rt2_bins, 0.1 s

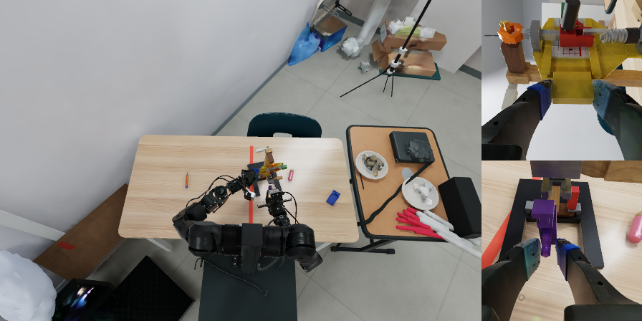R 318 -98 84, 90 22 -37, 26 -96 5, 13. L 351 -30 225, 57 -82 0, -3 -2 -100, 34. Camera -160 24 1328, 46 2 -89, 4 -100 0

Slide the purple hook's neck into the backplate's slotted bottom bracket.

0 129 128 128 128 128 128 255 128 128 128 128 128 128 254
